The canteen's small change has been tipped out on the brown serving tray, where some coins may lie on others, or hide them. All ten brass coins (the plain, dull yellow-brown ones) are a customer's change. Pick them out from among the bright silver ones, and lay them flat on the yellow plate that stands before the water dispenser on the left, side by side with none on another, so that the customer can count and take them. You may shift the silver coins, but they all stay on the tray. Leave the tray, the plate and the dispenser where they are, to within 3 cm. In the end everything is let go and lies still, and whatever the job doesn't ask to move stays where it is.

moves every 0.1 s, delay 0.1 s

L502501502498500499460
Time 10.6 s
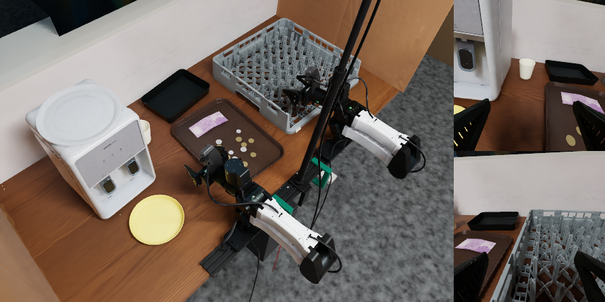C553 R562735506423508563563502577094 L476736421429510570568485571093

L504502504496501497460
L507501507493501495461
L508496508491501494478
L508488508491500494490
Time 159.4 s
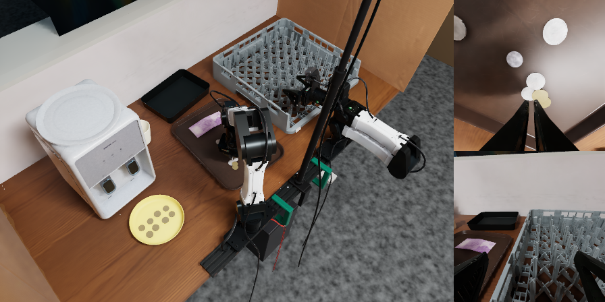C553 R562735507423508563563502577094 L508773446499600506595502467005

L503496502
L501496502
L500496501
L499497501
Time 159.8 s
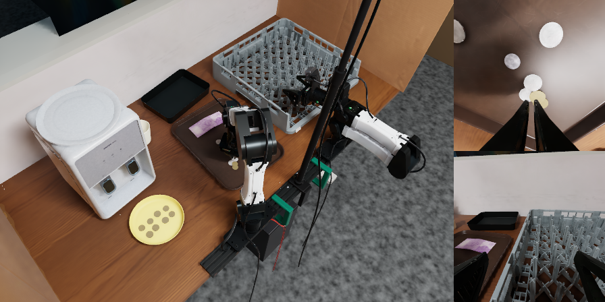C553 R562735507423508563563502577094 L509773446499600507595503468005

hold
hold
hold
L499499500500498500530
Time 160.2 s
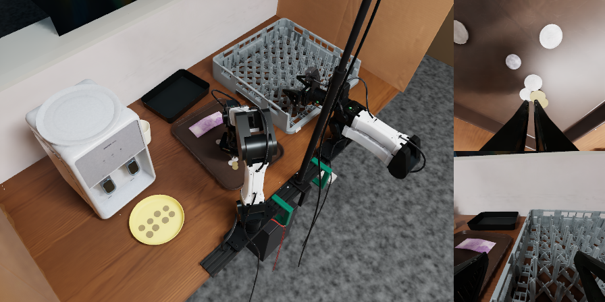C553 R562735507423508563563502577094 L509772446499600507595503468005

L499498500500495500530
L499497500500489501514
L499495500499483502500
L499494500499479502500
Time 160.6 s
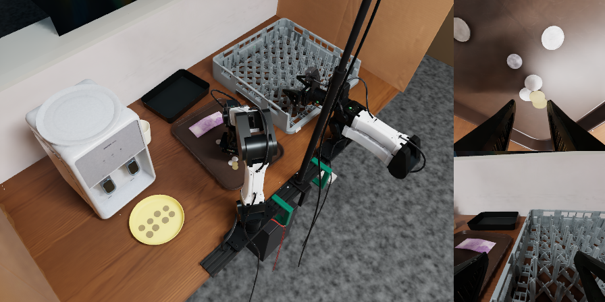C553 R562735507423508563563502577094 L509772447499600508596503473035

L498493501499476503500
L497491504500474503500
L496489506501474504500
L495488507501473504500
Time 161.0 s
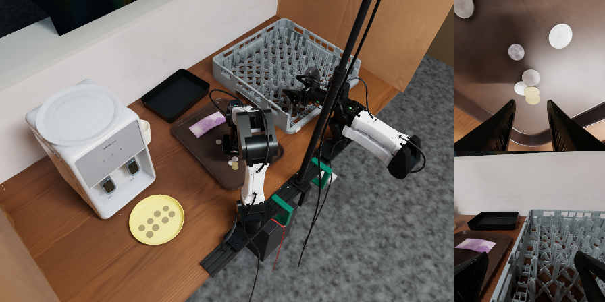C553 R562735507423508563563502577094 L510772445496600504600504494035

L495489507501473504500
L495496507501479504500
L496502506501486503500
L496506503500491503500
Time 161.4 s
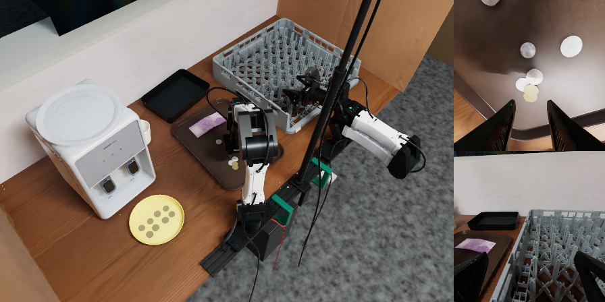C553 R562735507423508563563502577094 L510770445493600503598506517035

L496509502500494502500
L497510500498496502500
L497513496497498502500
L497515495496499502500
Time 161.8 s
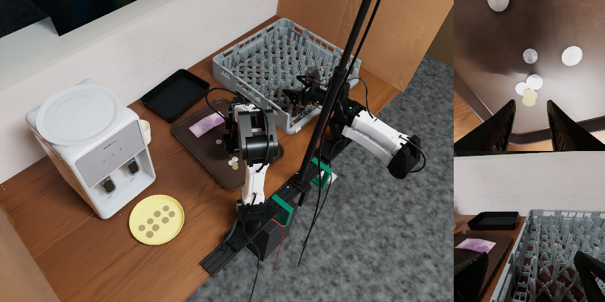C553 R562735507423508563563502577094 L510770447492599506597506523035

L497515494496499502500
L497513494496499502500
L497510495496499502500
L497508496496500501500
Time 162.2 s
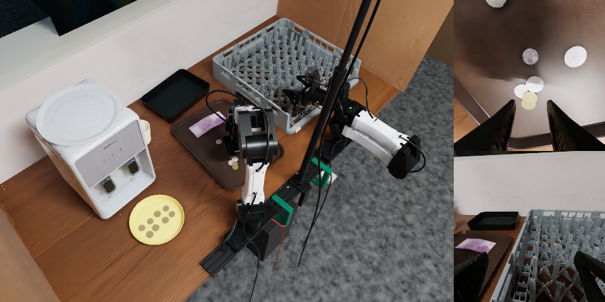C553 R562735507423508563563502577094 L510773447492599506597506524035

L497508496496500501500
L497508497496500501500
L497508497496500501500
L497505498
L497501499
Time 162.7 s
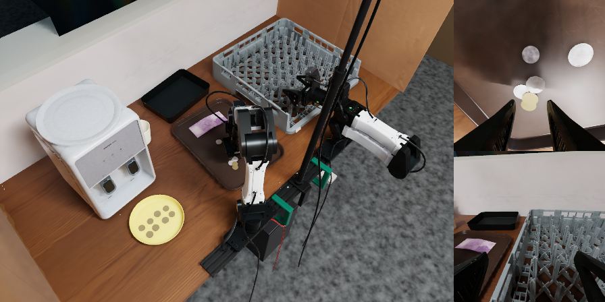C553 R562735507423508563563502577094 L510774446492600503597507524035

L498500500
hold
hold
hold
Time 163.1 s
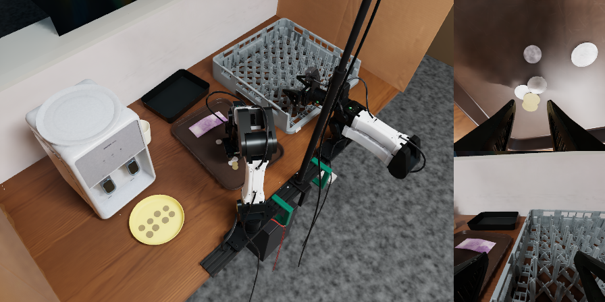C553 R562735507423508563563502577094 L509775446491600502597508524035

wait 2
L499503498499500500500
L499507495497500500500
L499507495
L500509494497500500500
L500509494497500500500
L500510493496500500500
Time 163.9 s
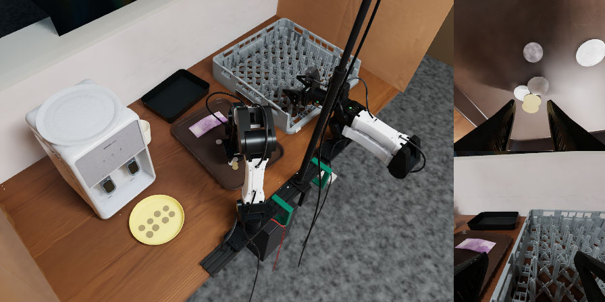C553 R562735507423508563563502577094 L509777445491600499597509523035

L500511493496500500500
L500510493496500500500
L500508494
L500507495
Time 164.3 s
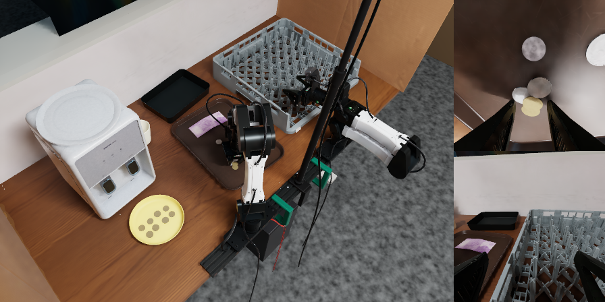C553 R562735507423508563563502577094 L509779443491600496597510523035

L500508495498500500500
L500507495
L500507495
L500507495
L501507495
L500507495
L500507495
L500507495
L500507495
L500501498500500500500
L500494501503500500500
L500487504506500500500
L500479508509500501500
L499474510512500501500
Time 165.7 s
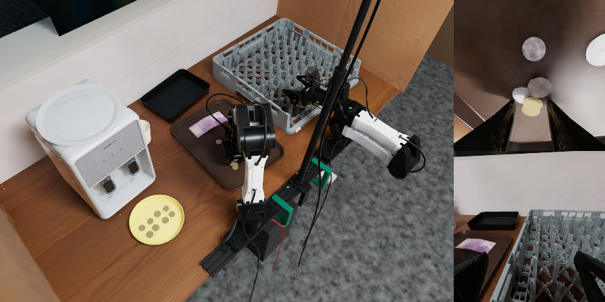C553 R562735507423508563563502577094 L509777444491600499597509523035

L500473509512500501500
L501480504505500500500
L501486500498500499500
L501495501
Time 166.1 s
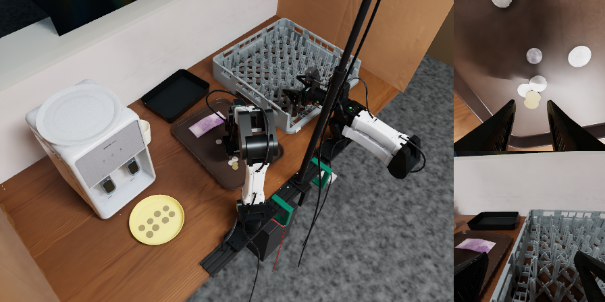C553 R562735507423508563563502577094 L509772446490599504597509524035

L501501506
L501506504
L501507503
L501508499
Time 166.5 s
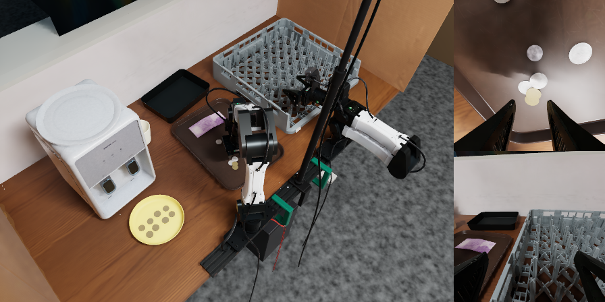C553 R562735507423508563563502577094 L509772446490599503597509524035

L502509497
L502511495
L502509495
L501506495
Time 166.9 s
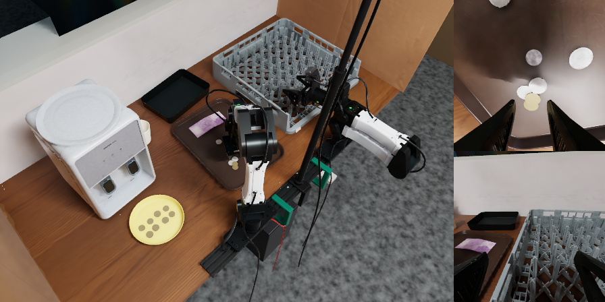C553 R562735507423508563563502577094 L509773447490599504597509524035

L501504496
L502504496
L502504496
L502504496
L501503498
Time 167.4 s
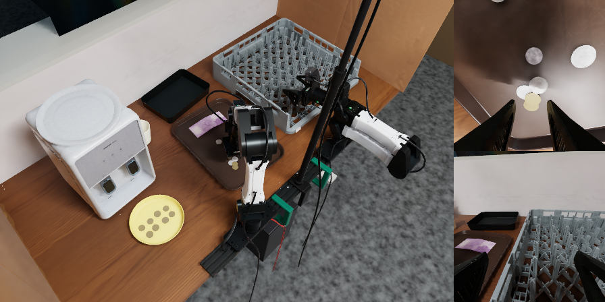C553 R562735507423508563563502577094 L509774446490599503597509524035

hold
hold
hold
hold
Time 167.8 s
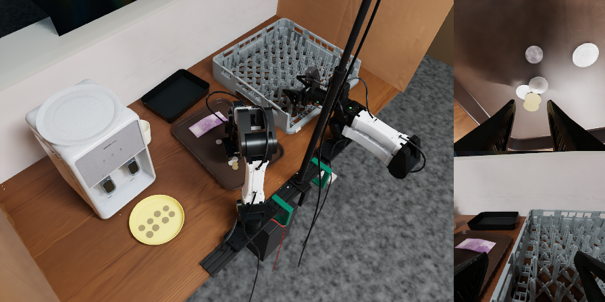C553 R562735507423508563563502577094 L509775445490599503597509524035

hold
L501504495498500499500
L501508491497500499500
L501508492497500500500
L501508494496500500500
L500508496496500500500
L500508496497500500500
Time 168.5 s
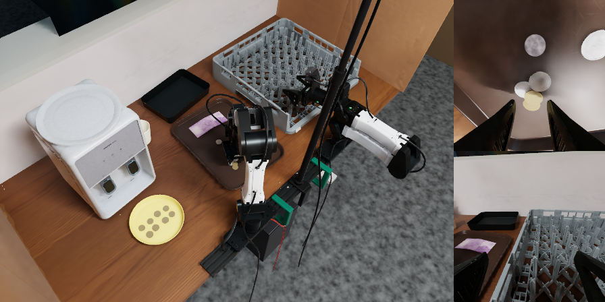C553 R562735507423508563563502577094 L509777443491600499597509523035

L500507497497500500500
L500507497497500500500
L500506497
L500506498497500500500
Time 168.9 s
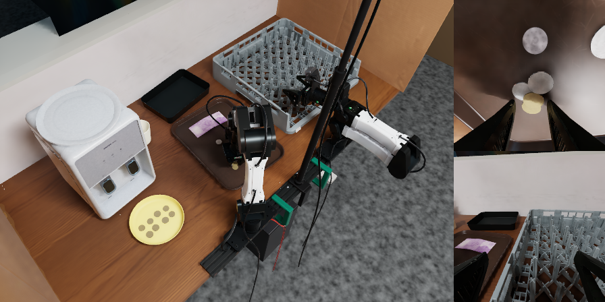C553 R562735507423508563563502577094 L509779442491600496597510523035

L500507497497500500500
L499507497497500500500
L499507497497500500500
L500507497497500500500
L500507497497500500500
L500507497497500500500
L500507497497500500500
L500507497497500500500
L499507497497500500500
L499507497497500500495
L500507497497500500495
L499507496497500500492
L498507496497500501492
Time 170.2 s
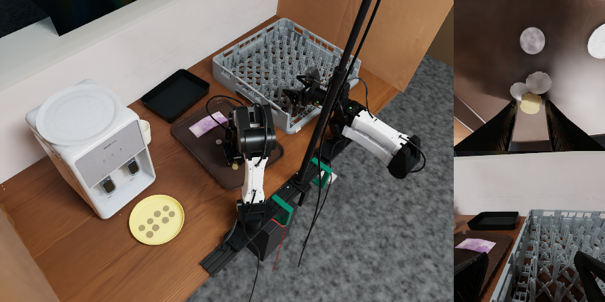C553 R562735507423508563563502577094 L510779442492600497597508523030

L497506496496500502492
L496506496496500503494
L495506496496500503500
L494506496496500503500
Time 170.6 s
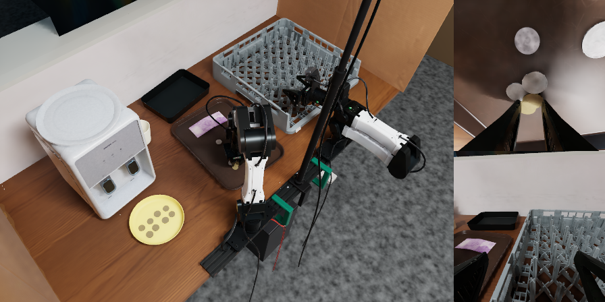C553 R562735507423508563563502577094 L511780442494600497597507523023

L494506496496500503500
L494499499500500503506
L494491503503500504500
L495483506506500504500
L494474510510500504500
L494469512512500504500
L495470510511500503500
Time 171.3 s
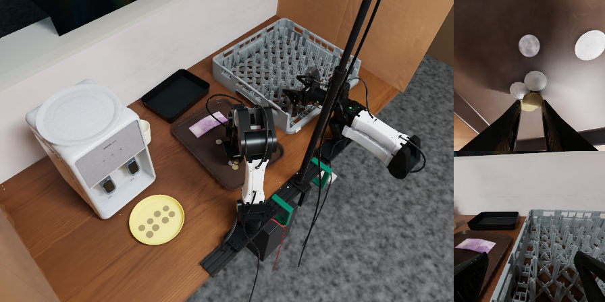C553 R562735507423508563563502577094 L510776444493600502597506524023

L496479506507500503500
L496487503504500503500
L496491501
L496492501
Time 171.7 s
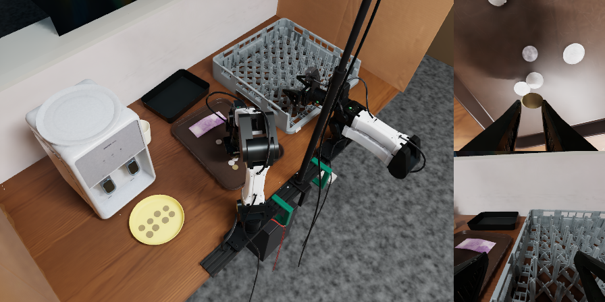C553 R562735507423508563563502577094 L510772446492599509597506524023

L496492501
L496492501
L497493501
L498495501
L499497501
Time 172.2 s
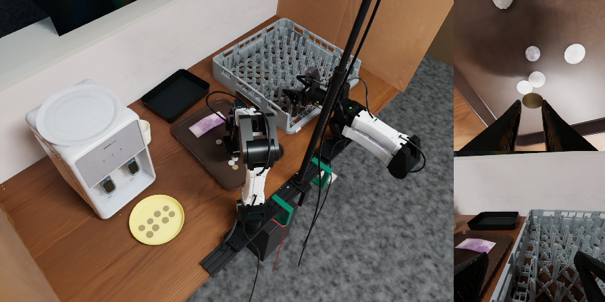C553 R562735507423508563563502577094 L509770446490599510597507524023

L499498501
L500498502
L500498502
L500498502
L500498502
L500499502
L500499502
L500499502
L500499502
L500499502
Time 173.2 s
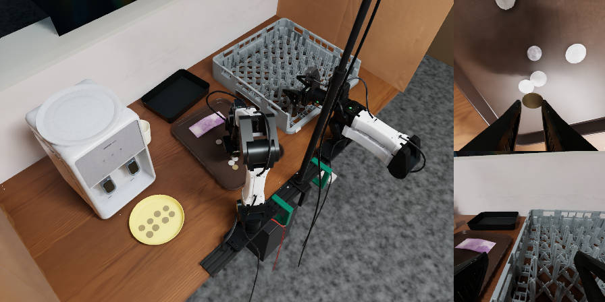C553 R562735507423508563563502577094 L509770446490599510597508524023

hold
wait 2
L496500495
L493499490499501499500
L484498479498503499500
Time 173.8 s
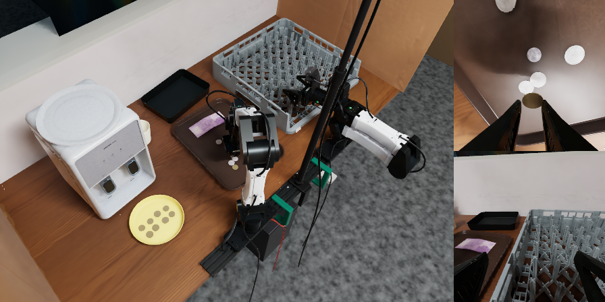C553 R562735507423508563563502577094 L508769446489599511597508524023

L477499468497504498500
L484503470497504498500
L486506467496506497500
L485507464496507496500
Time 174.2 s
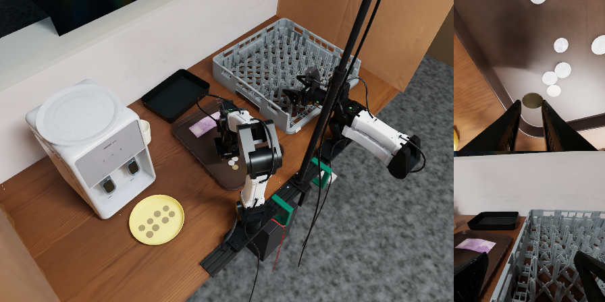C553 R562735507423508563563502577094 L500766440488599511597509523023

L487507466496505496500
L488507467496507496500
L487508465496507495500
L484509461496507495500
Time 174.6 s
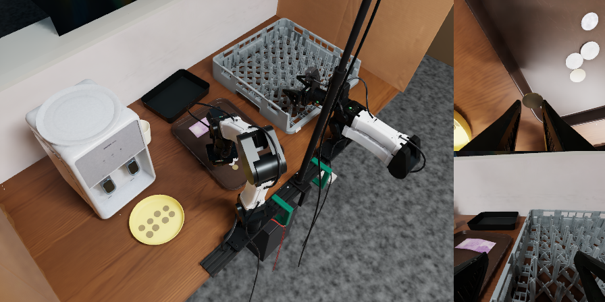C553 R562735507423508563563502577094 L493765431489599510597509521023

L485509463496508495500
L487509465497509495500
L488510466497510494500
L490510468497510494500
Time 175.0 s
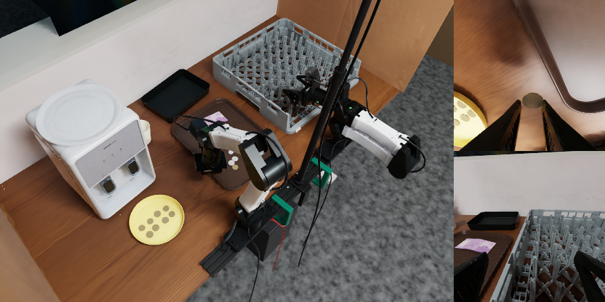C553 R562735507423508563563502577094 L484765420490599507598509518023

L491510470498509494500
L492510471498509494500
L493510472498508494500
L493510473498509494500
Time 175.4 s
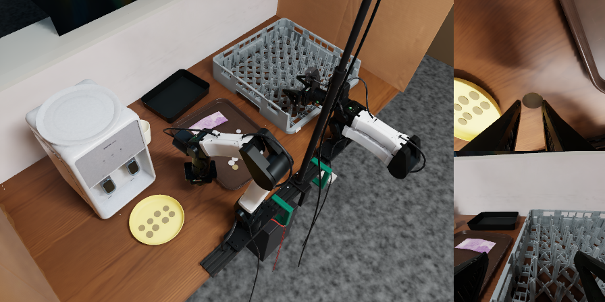C553 R562735507423508563563502577094 L477765411491599505599508513023

L493510474499508494500
L492510476499508493500
L490509477500508494500
L487507479500508495500
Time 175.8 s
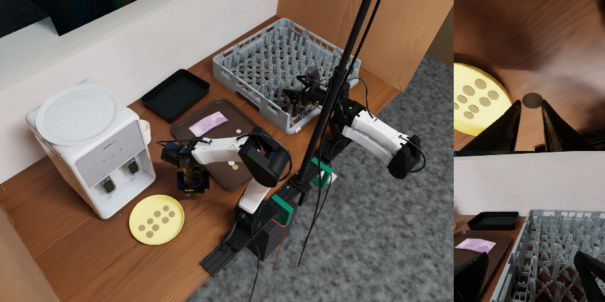C553 R562735507423508563563502577094 L472767401494600502599506509023

L485505479501507496500
L484504479501507496500
L484505478501507495500
L483505478501508495500
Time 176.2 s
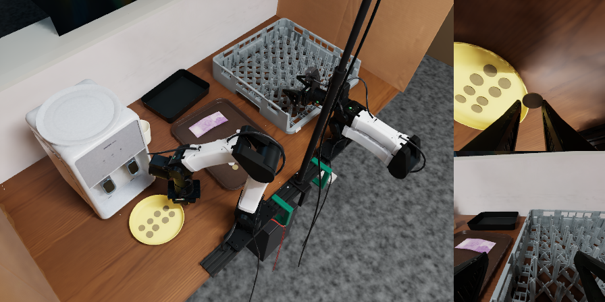C553 R562735507423508563563502577094 L464767392495600501600505505023

L483506477501508495500
L482507475501508496500
L481508473501507496500
L481512473501507496500
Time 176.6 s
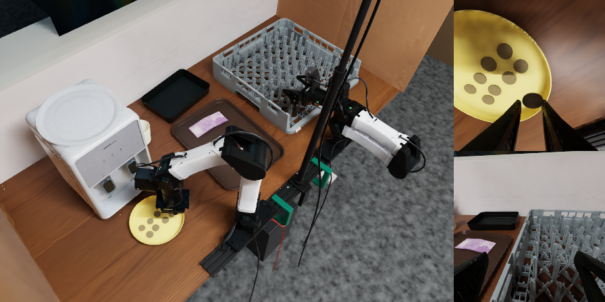C553 R562735507423508563563502577094 L457767384497600500600503501023

L482515475501507496500
L487516480501507496500
L490518485501506497500
L492519489501504498500
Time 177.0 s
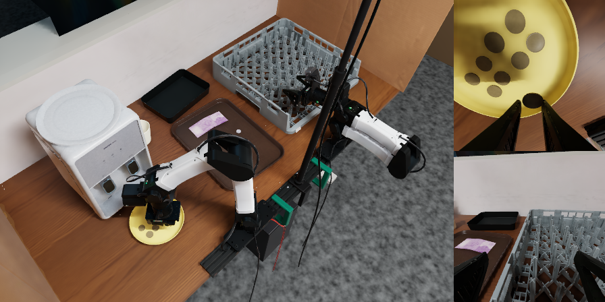C553 R562735507423508563563502577094 L451771375500600499600500495023

L494519491500503498500
L496517493
L497515494
L499513495
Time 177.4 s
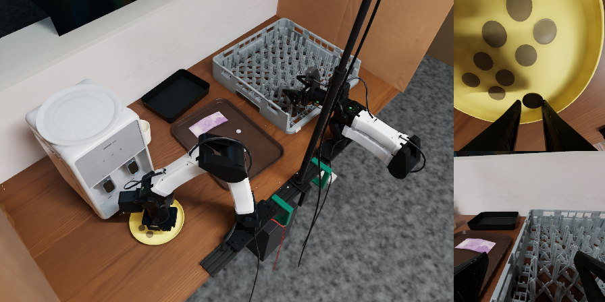C553 R562735507423508563563502577094 L449774373500600499600500492023

L500514496
L500515496
L502517497501500497500
L504516497501500497500
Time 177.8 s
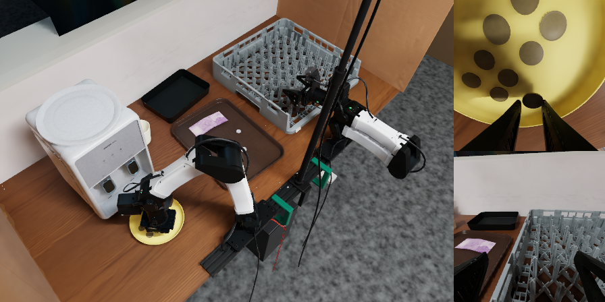C553 R562735507423508563563502577094 L447776372499600499600501491023

L505513498501499497500
L506512498501499497500
L507512498501499496500
L507511498501499496500
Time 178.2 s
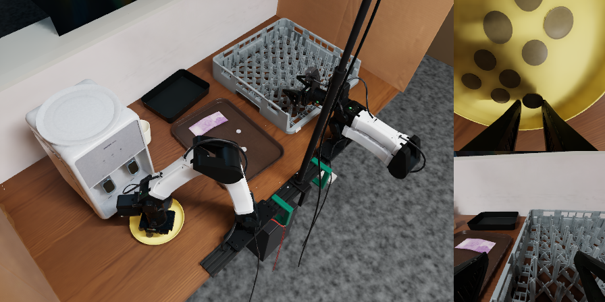C553 R562735507423508563563502577094 L447777372499600499600501491023

L507511499501499496500
L507510499501499496500
L506509499501499497514
L505506500501499498509
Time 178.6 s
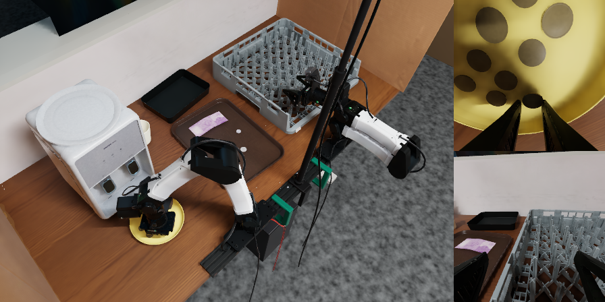C553 R562735507423508563563502577094 L447778371501600499600499491025

L504504501
L505503502
L503502501
L502501501
